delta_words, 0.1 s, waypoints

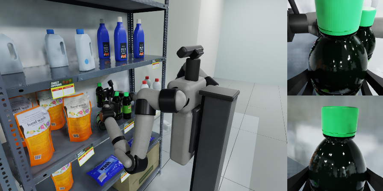R -343 416 1193, -100 -7 6, 6 -1 100, 61. L -175 430 998, 29 19 94, 96 0 -29, 61. Base. Camera 552, 0 34 94, 100 0 0

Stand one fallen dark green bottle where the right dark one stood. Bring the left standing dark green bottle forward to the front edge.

R right 1 down 4 tipaway 0 close 40 L down 2 tipaway 0 close 40 B500500500
